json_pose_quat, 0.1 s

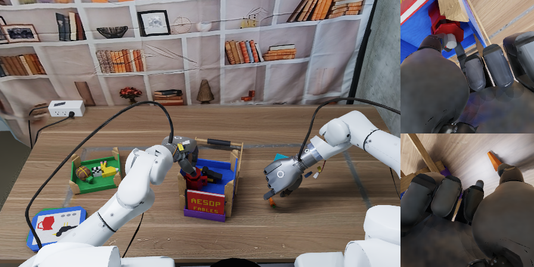R 480 -212 58, 34 2 -94, 7 -100 0, 32, tips -61 -143 232, -59 -184 231, -28 -136 138, -7 -141 132, 7 -152 120. L 500 53 173, 2 -10 -99, 100 5 2, 14, tips -60 156 218, -61 179 218, -32 148 126, -15 158 120, 5 162 111. Camera -182 47 963, 73 -2 -68, -4 -100 -1
{"right": {"position": [0.480, -0.212, 0.058], "rotation": [0.006, -0.984, -0.037, -0.172], "gripper": 0.032, "thumb": [-0.061, -0.143, 0.232], "index": [-0.059, -0.184, 0.231], "middle": [-0.028, -0.136, 0.138], "ring": [-0.007, -0.141, 0.132], "little": [0.007, -0.152, 0.120]}, "left": {"position": [0.500, 0.053, 0.173], "rotation": [0.043, 0.687, 0.725, -0.029], "gripper": 0.014, "thumb": [-0.060, 0.156, 0.218], "index": [-0.061, 0.179, 0.218], "middle": [-0.032, 0.148, 0.126], "ring": [-0.015, 0.158, 0.120], "little": [0.005, 0.162, 0.111]}}

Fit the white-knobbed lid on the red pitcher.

{"right": {"gripper": 0.034}, "left": {"position": [0.499, 0.052, 0.172], "rotation": [0.043, 0.688, 0.724, -0.030], "gripper": 0.011, "middle": [-0.032, 0.148, 0.125]}}
